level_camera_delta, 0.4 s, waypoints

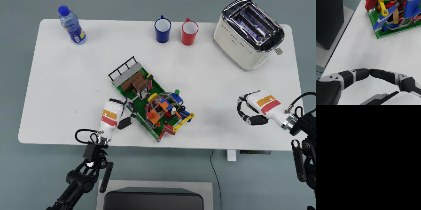R 271 799 218, -55 84 0, -35 -23 91, 0, tips -8 122 200, -9 146 202, -16 119 145, -37 123 145, -55 128 144. L -91 898 264, 79 43 44, -13 -58 80, 12, tips -17 128 182, -10 169 182, 1 134 131, 21 141 129, 39 150 128. Camera 1023, 0 96 29, 100 0 0

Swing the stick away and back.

R500500500500500500500t500499500i500500500m500500500 L503501498499501500488t500500500i500500500
